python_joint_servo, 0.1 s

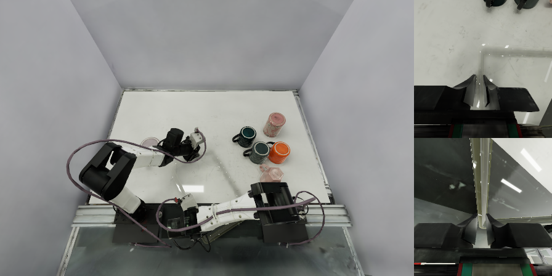R joints 98 115 77 -52 8 69, -61 42 23, 14 3 -99, 48 -87 4, 17. L joints -31 94 36 18 25 17, 288 63 41, 37 -71 -60, -87 -49 3, 17. Camera -112 12 858, 51 0 -86, 0 -100 0
right.servo_j([1.706, 2.004, 1.350, -0.909, 0.137, 1.206])
right.gripper.move(0.017)
left.servo_j([-0.543, 1.649, 0.622, 0.308, 0.435, 0.302])
left.gripper.move(0.017)

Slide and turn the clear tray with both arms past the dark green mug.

right.servo_j([1.581, 2.003, 1.421, -0.950, 0.118, 1.119])
right.gripper.move(0.000)
left.servo_j([-0.459, 1.765, 0.769, 0.270, 0.532, 0.400])
left.gripper.move(0.000)
